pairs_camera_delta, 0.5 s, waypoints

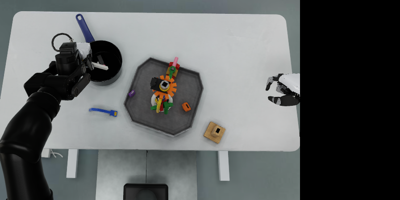R 390 -21 874, -70 28 66, -16 -96 24, 20, tips -54 117 196, -56 175 187, -64 128 153, -84 130 144, -104 131 134. L -208 -129 949, 41 30 86, -22 -88 42, 10, tips 38 133 190, 45 175 196, 56 131 159, 76 135 150, 96 137 141. Camera 993, 0 -24 -97

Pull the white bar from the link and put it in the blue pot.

R: grip=+4 thumb thumb_x=+0 thumb_y=+0 thumb_z=+0 index index_x=+0 index_y=-1 index_z=+0 | L: position x=-6 y=+0 z=+48 rotation rx=+2.8 ry=-3.5 rz=+6.4 grip=-10 index index_x=+0 index_y=+0 index_z=+0
